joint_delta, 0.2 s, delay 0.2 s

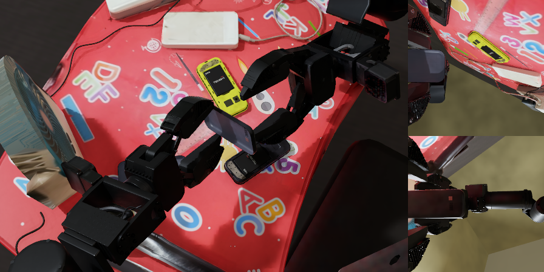R joints -8 -29 36 -57 78 -64 -52, 276 -44 135, 33 93 17, 42 -31 85, 66. L joints -28 22 -34 -49 118 80 7, 317 -14 126, -12 -95 -29, 42 -32 85, 50. Camera 126 324 985, 20 -33 -92, -85 -52 0

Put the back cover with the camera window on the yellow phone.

R501517493491476509540499 L500500500500500500500489
